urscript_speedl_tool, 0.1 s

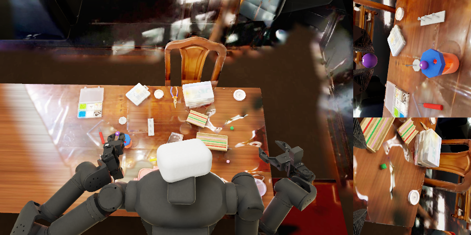R 457 1113 267, -30 58 76, 93 1 36, 92. L -315 1085 312, -12 71 70, -98 0 -18, 24. Camera 1345, -1 94 35, 100 1 0

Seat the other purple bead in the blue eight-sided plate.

speedl(in_tool([0.000, 0.000, 0.000, 0.00, 0.00, 0.00]), a=5) # right
rq_move(0) # right
speedl(in_tool([0.060, 0.006, 0.105, -0.03, -0.01, -0.16]), a=5) # left
rq_move(255) # left
